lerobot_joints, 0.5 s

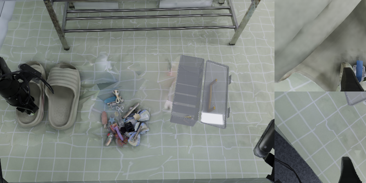R joints -3 41 -35 11 66 -61, 153 -271 161, 39 12 -91, 78 -57 26, 31. L joints 19 108 -67 -3 54 52, 323 401 31, -3 -1 -100, -55 -83 3, 24. Camera 9 49 761, 45 0 -89, -1 -100 0
{"right_j1.pos": -3.0, "right_j2.pos": 41.0, "right_j3.pos": -35.4, "right_j4.pos": 11.4, "right_j5.pos": 65.8, "right_j6.pos": -61.4, "right_grip.pos": 30, "left_j1.pos": 19.4, "left_j2.pos": 108.0, "left_j3.pos": -67.0, "left_j4.pos": -3.2, "left_j5.pos": 54.2, "left_j6.pos": 51.8, "left_grip.pos": 24}

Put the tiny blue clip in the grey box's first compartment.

{"right_j1.pos": -3.0, "right_j2.pos": 41.0, "right_j3.pos": -35.4, "right_j4.pos": 11.4, "right_j5.pos": 65.8, "right_j6.pos": -61.4, "right_grip.pos": 30, "left_j1.pos": 19.0, "left_j2.pos": 108.4, "left_j3.pos": -67.3, "left_j4.pos": -3.2, "left_j5.pos": 54.1, "left_j6.pos": 51.4, "left_grip.pos": 14}
